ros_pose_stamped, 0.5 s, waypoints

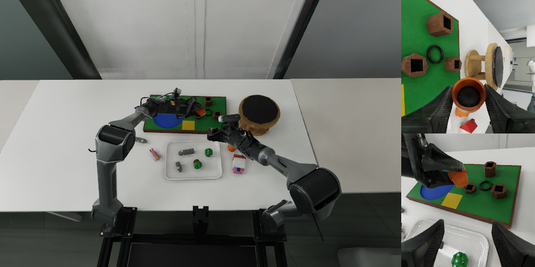R 340 -97 153, 70 41 -59, 32 -91 -26, 65. L 461 -14 137, 29 -83 -47, -3 -50 87, 43. Camera -137 -21 907, 52 0 -86, 0 -100 0
right_pose: {position: {x: 0.3402, y: -0.0972, z: 0.1531}, orientation: {x: -0.885, y: -0.093, z: -0.414, w: 0.190}}
right_gripper: {position: 0.0648}
left_pose: {position: {x: 0.4606, y: -0.0144, z: 0.1366}, orientation: {x: 0.854, y: 0.062, z: 0.136, w: 0.498}}
left_gripper: {position: 0.0428}

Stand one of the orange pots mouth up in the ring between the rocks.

right_pose: {position: {x: 0.3320, y: -0.1279, z: 0.1304}, orientation: {x: -0.947, y: -0.076, z: -0.299, w: 0.094}}
right_gripper: {position: 0.0655}
left_pose: {position: {x: 0.4825, y: -0.0256, z: 0.1207}, orientation: {x: 0.857, y: -0.110, z: 0.256, w: 0.433}}
left_gripper: {position: 0.0293}
